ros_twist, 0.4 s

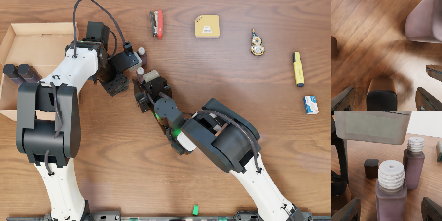R 420 100 34, 87 46 -15, 47 -88 1, 57. L 419 174 17, 14 -24 -96, -83 -56 2, 58. Camera 22 30 886, 33 0 -95, 0 -100 0

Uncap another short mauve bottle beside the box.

right_twist: {linear: {x: -0.092, y: -0.062, z: 0.052}, angular: {x: -0.08, y: 0.06, z: 0.24}}
right_gripper: {position: 0.058}
left_twist: {linear: {x: -0.024, y: 0.030, z: 0.115}, angular: {x: 0.00, y: 0.03, z: -0.10}}
left_gripper: {position: 0.058}
